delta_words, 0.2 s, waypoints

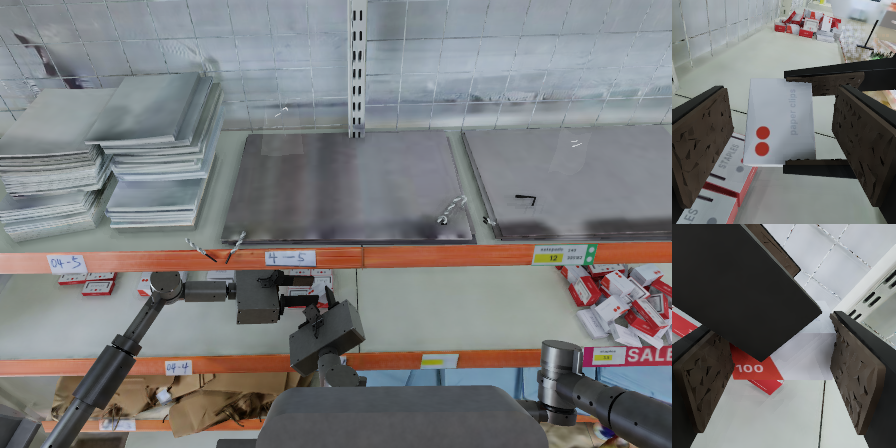R -58 835 550, -14 28 95, 82 -50 27, 44. L -80 820 563, 95 26 17, 22 -18 -96, 51. Camera 918, -2 73 68, 100 3 0

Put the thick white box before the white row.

R right 1 down 1 near 1 tipaway 0 close 11 L right 7 down 5 tipaway 0 close 1
